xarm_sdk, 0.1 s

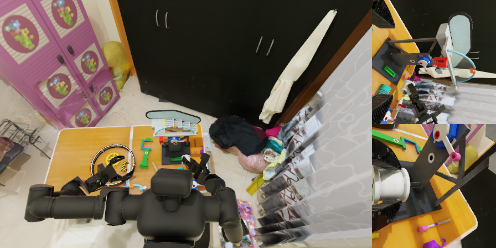R 412 -66 132, 69 41 -59, 2 -83 -56, 56. L 301 282 325, 63 -73 -28, -76 -65 0, 105. Camera -142 -42 1521, 52 -1 -85, 2 -100 2
right.set_servo_cartesian([412.1, -66.3, 132.3, -136.8, -35.7, -27.6])
right.set_gripper_position(451)
left.set_servo_cartesian([300.9, 281.9, 324.5, -179.9, -73.7, -49.4])
left.set_gripper_position(850)

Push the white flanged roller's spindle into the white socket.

right.set_servo_cartesian([412.5, -14.2, 145.4, -129.0, -31.7, -30.4])
right.set_gripper_position(121)
left.set_servo_cartesian([300.7, 282.0, 324.3, -179.7, -73.8, -49.6])
left.set_gripper_position(846)
